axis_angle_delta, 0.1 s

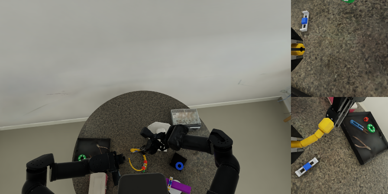R 367 -5 107, -10 66 -75, 87 -30 -38, 12. L 327 121 86, 25 -19 -95, -17 96 -24, 20. Camera 48 -6 1388, 48 -3 -88, -4 -100 1

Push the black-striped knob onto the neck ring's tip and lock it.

right gripper: 0.0
left position: 0.1 -0.3 2.8; rotation: -0.96 -0.29 -0.05 9.0; gripper: 0.0
